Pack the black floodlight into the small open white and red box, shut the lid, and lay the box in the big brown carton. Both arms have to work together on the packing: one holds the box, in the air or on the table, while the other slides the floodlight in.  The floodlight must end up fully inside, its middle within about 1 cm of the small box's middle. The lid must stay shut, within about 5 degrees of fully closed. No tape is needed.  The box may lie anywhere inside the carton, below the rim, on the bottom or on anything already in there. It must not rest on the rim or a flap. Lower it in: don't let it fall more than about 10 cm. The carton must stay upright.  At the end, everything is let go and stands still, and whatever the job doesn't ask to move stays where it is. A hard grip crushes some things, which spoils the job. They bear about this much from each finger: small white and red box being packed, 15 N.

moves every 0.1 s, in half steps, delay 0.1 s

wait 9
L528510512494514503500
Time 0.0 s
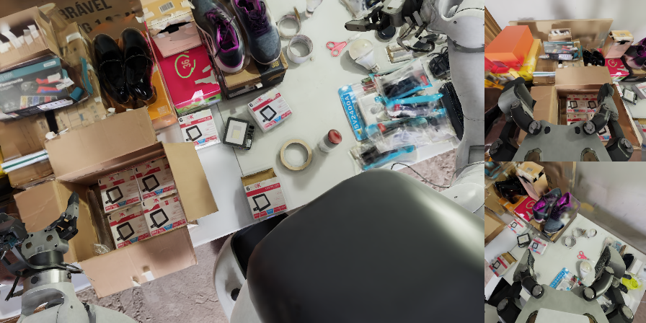C581 R562677371435562544558504581121e629680275 L392673259468525592594499533120e470701170

L555518525487528506500
Re524478495 L538516518490520506500
Re528474495 L538516518490520506500
R503504499 L556522523485528505500
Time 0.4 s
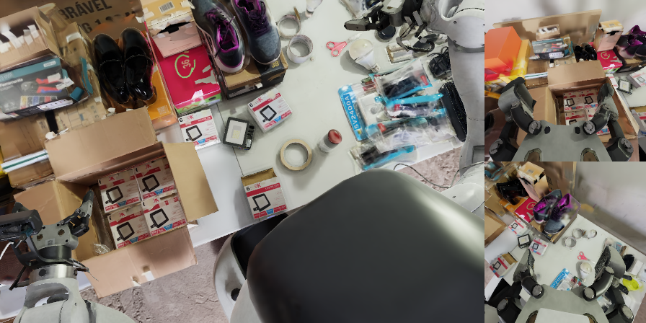C581 R562677371434561544558504581121e630679274 L400675263480530593598504519120e467700168

L540516519491520504500e469488470
L538514518490520506500e461484468
Re521478496 L554524522484528507500
Re521476496 L541516517490520506500
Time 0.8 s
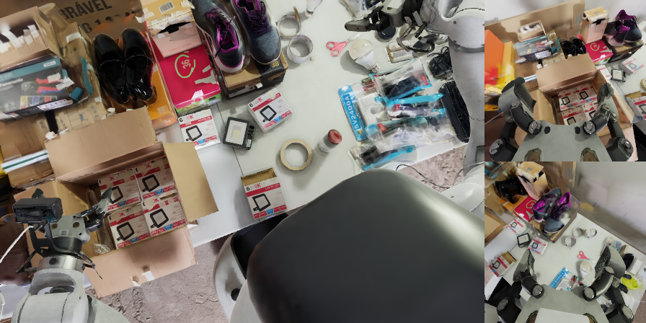C581 R562677371434561544558504581121e632677274 L409678267495537593600509502120e461698163

L540514519490520506500e459482483
L555518525486530508500e440472479
L538514518490520506500
L538514518490520506500
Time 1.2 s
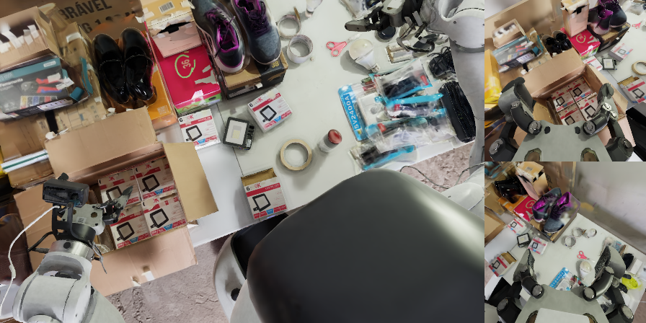C581 R562677371435562544558504581121e634675274 L419681272509544589598512485120e452694160

L553520524487528506500e443470499
Re511488497 L538512518493520505500e448470491
Re511488497 L537514517490520506500
L553520524484528507500
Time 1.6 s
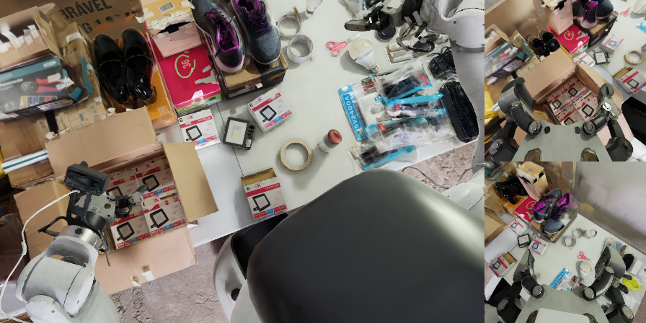C581 R562677371435561544558504581121e635674274 L427684276520550584594514469120e444690160

L538512518490520506500
L538510518492522507500e454466512
L554518522488530509500e442458524
L537514517492520507500
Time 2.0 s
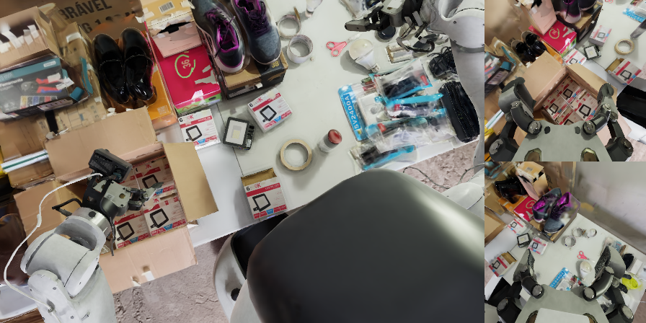C581 R562677371435562544558504581121e635673273 L437687281532558575587514452120e436685164

R493504496 L539514513492520507500
R487508490499498497500 L553520512488528509500e463468536
R471522479499494495500 L566520513490536513500e458462540
R457532470495494493500 L564522509491536516500
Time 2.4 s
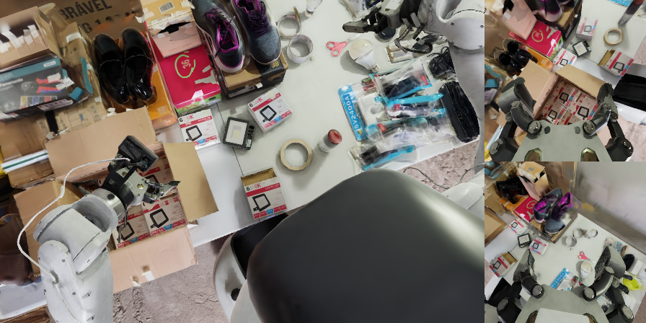C581 R560678370435562543558504582121e635673273 L448691284541565564576515436120e429680171

R448538463496492491500 L564520505492534514500
R446538462496490491500 L564518505493532512500e477472544
R462524474497494494500 L542512503496522507500e473466526
R463524476499494495500 L538514501495522509500
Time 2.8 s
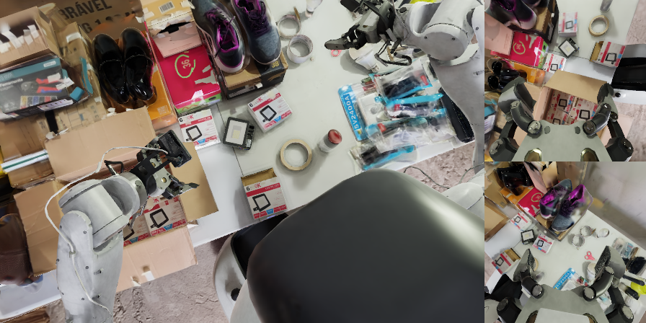C581 R551685363436567538554504584121e635673274 L461695286548572550558517420120e425676179

R453530470498492492500 L548518500493528512500
R462526474497494494500 L543512502498522508500e487476534
R464522475499494495500 L542512503498522508500e484468535
R455530469498494492500 L547520499492528514500
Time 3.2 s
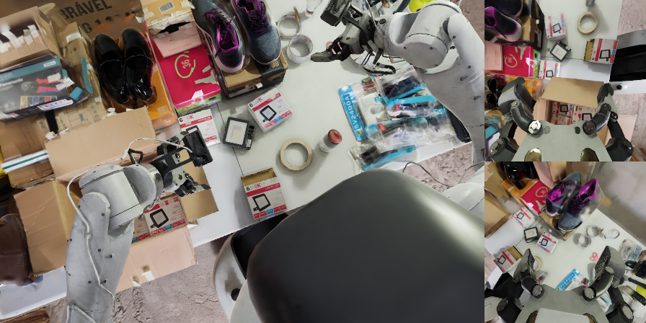C581 R543690358438570535551503586121e635672276 L470698286551576540543517411120e423672186

R462524474497494494500 L541512501495522509500
R462522474499492495495 L542510503498520508500
R455530469498492492495 L549518503496526511500e497466556
R462524474499494495500 L545512503495522509500e489458547
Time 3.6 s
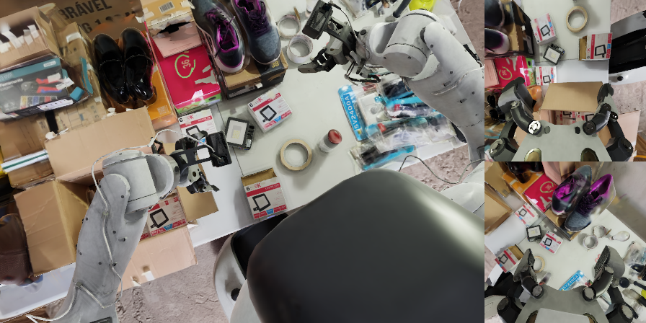C581 R535695353440574531548502588118e633672279 L480701287552581528526516405120e423669195

R462522474499494495500 L536514502496522511500
R454530468497492494500 L549518503495528513500
R460524473496494495500 L544514500495522509500e506470550
R459522474499494495500 L538514501498522508500e504458549
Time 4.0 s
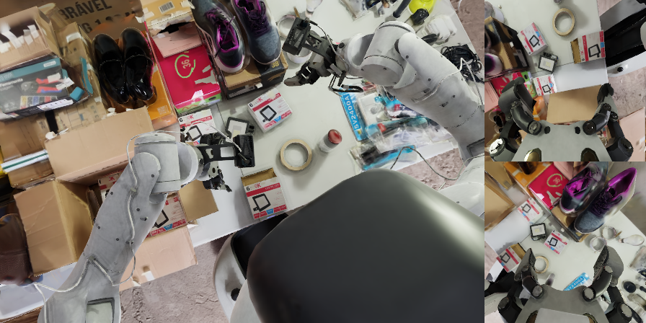C581 R528701347442577527544502590116e629673282 L490704287550585516508514401120e424663206

R451528469498492492500 L538520501496528514500
R461522471496494495500 L533514498497522510500
R461520475498494496500 L523518497500522512500
R453530470497494494500 L524528491500528512500
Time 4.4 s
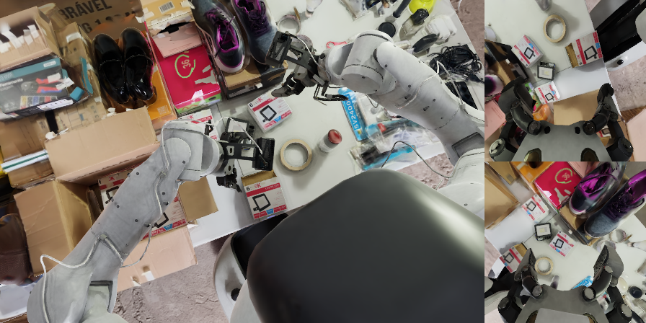C581 R520706342444580524541502591116e623677285 L499708287547588507491512401120e425653215

R459526471496494495500e476504518 L517522491500522512500
R460524473498494496500e476500518 L506524490504522514500
R456530472498492492500 L513532485505528512500e521442535
R462524474497494494500 L509524484501522510500e520448530
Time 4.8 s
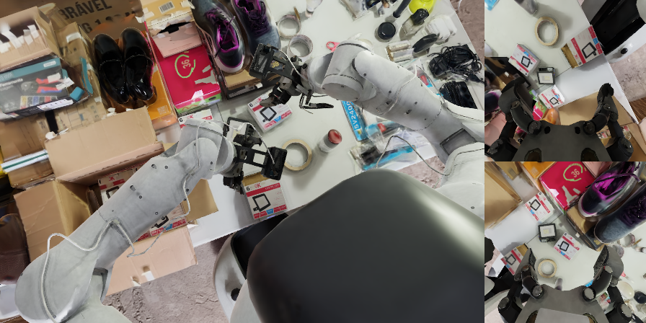C581 R512711337447583520538502593116e617679287 L504713284541591501473513404120e427641223

R459520474499494495495 L503526488503522511500
R454530468498494492495 L508532486506528513500
R461524471496494495500e472500516 L512524484502520508500
R462524474498494496500e473496519 L512524484504522509500
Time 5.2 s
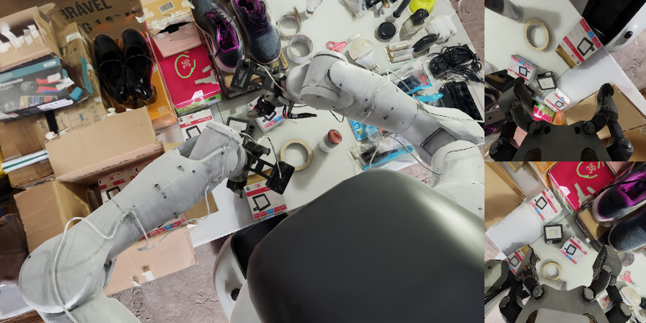C581 R504717331450585516534503594112e609683289 L506718281534594497457513411120e431635228

R457530475498492492500 L511534481506528510500e525480524
R462524474497492494500 L511526481502522508500e524474523
R462524474499494495500 L506526485504522509500
R455532469497494494500 L512532484506530513500
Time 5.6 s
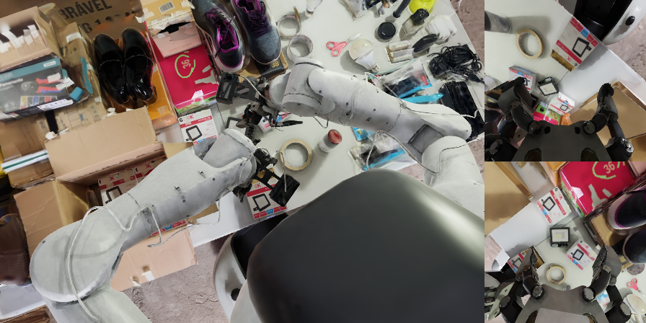C581 R497721326453587512530503595112e603683292 L509724278528596495442513420120e435632232

R463526472496494495500e470494515 L514524480502520508500e529480521
R473532482499496497500e480492514 L515526478500522507500e536472525
R478548490500496496500 L507534483506532513500
R483570486499496495500 L516542477506534513500
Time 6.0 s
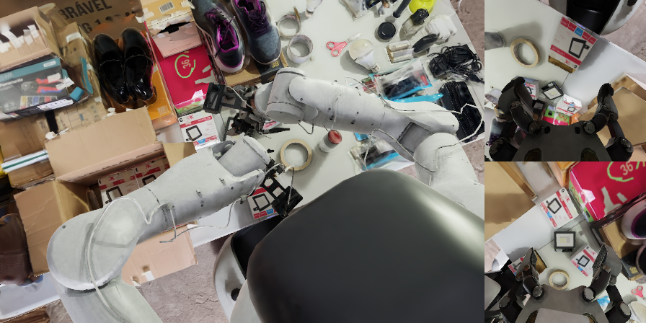C581 R490726322455589510528503596112e597683294 L512728275522597494430511430120e440630236

R492570491 L517538475505530512500e550482529
R500554493 L512526479502522508500e548468525
R501544494 L503522488504520509500
R498540496 L503522490504520509500
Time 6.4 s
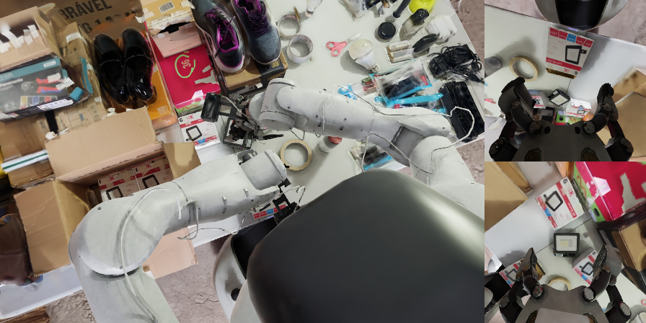C581 R488739321456590509527503596112e595686291 L515736270512599494415507448120e450627241

R500540496 L510522487503520506500e547480518
R500530496 L509518489501514505500e547474515
R500520496 L499514495502514508500
R500514496 L501514494503512506500
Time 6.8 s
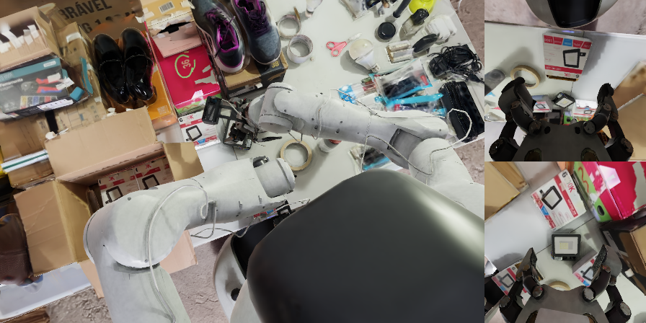C581 R488745321457590509527503596112e595687290 L517740267507600495409504458120e457624244

R500510496 L504514493502512504500
R499510497 L504514493502510504500
R498510496 L506514490501510503500e526496508
R498510496 L505512491502510504500e527494506
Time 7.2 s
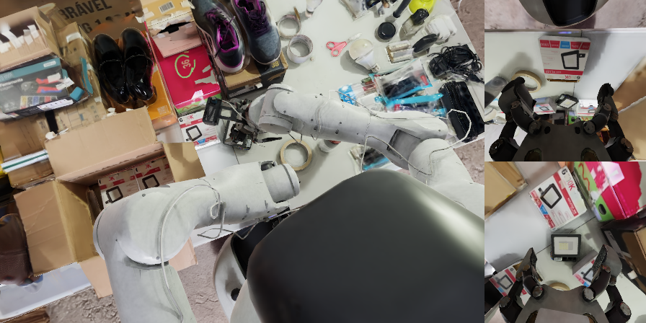C581 R488747321457590509527503596112e595688290 L518743266504600497406502466120e461624245

R499508495 L500508496502508504500
R500506496 L499504497
R499504497
R499504497
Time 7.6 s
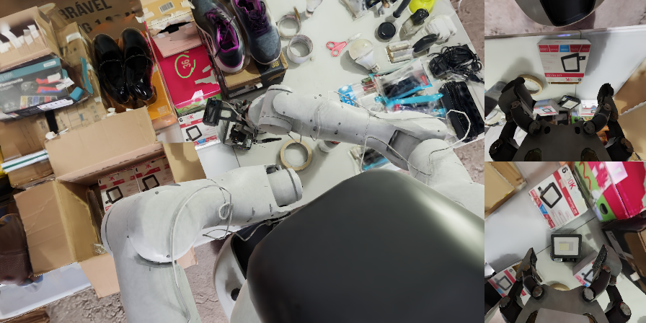C581 R488748321457590509527504596112e595688290 L519744265502600498405501470120e464624246

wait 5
R498510499 L502512501
R496520500 L501522503
R492540498 L501542503
R490550497 L501552503
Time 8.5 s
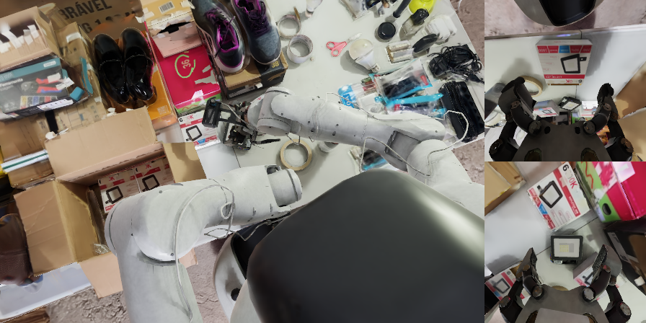C581 R487751321456590509526503596112e594689289 L519747265502600498405501470120e465626246

R496538495 L501538498
R499532497 L501532498e497540498
R497532501 L502534501500502500500e495542497
R499532497 L502532497
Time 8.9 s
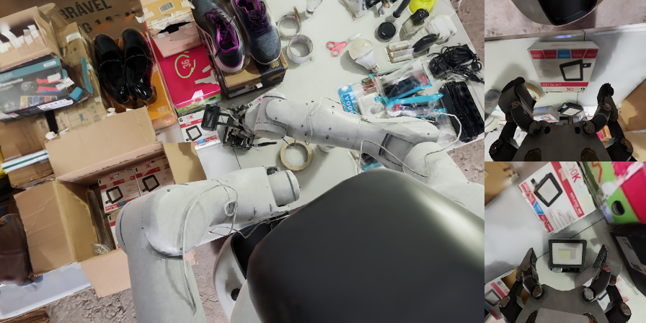C581 R486759320456590509526503596112e592690288 L519755266502600498404501471120e466633247

R500524500 L501526498
R500520500 L501522498
R500518500 L501518498
R501516498 L501516498e493526496
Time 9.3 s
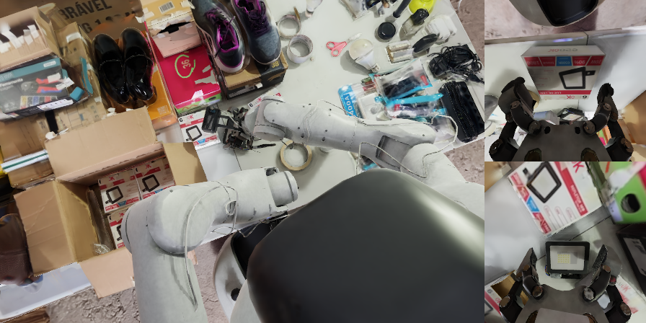C581 R486764320457590509526503596112e590691287 L519760266502600498404501471120e466637247

R500514500 L501514498e491526495
R500514500 L503514495
R500514500 L503514499
R503510499 L500512500
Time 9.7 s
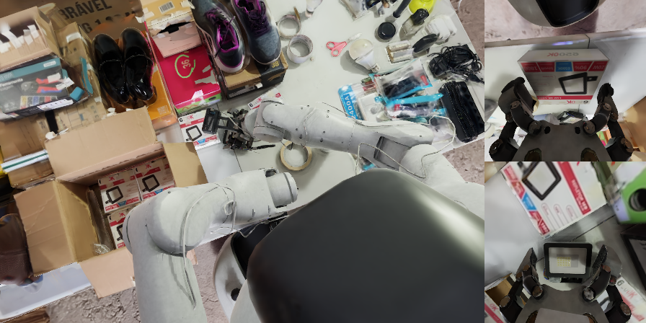C581 R486766320457590509526503596112e590692286 L519762266502600498404501471120e465641246

R503504499 L501506498
hold
hold
hold
R500500500500500500462 L503502499500498500495
